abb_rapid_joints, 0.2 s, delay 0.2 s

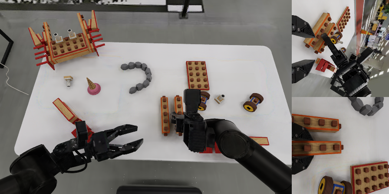R joints -26 -26 50 -106 -91 37 -75, 432 -52 29, 50 2 -87, 2 -100 -1, 31. L joints 152 106 100 -107 64 -24 -27, 325 116 119, 34 -91 -24, -85 -40 34, 51. Camera 213 86 740, 39 1 -92, 2 -100 0
T_ROB_R: MoveAbsJ [-25.6,-26.1,49.9,-105.6,-91.3,36.8,-74.7], vmax, fine, tool0;
T_ROB_R: g_MoveTo 31.3;
T_ROB_L: MoveAbsJ [152.4,105.8,100.1,-107.0,63.6,-23.9,-27.4], vmax, fine, tool0;
T_ROB_L: g_MoveTo 51.2;

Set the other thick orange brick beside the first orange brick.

T_ROB_R: MoveAbsJ [-25.7,-26.6,50.7,-104.1,-89.7,37.1,-72.0], vmax, fine, tool0;
T_ROB_R: g_MoveTo 0.0;
T_ROB_L: g_MoveTo 51.3;
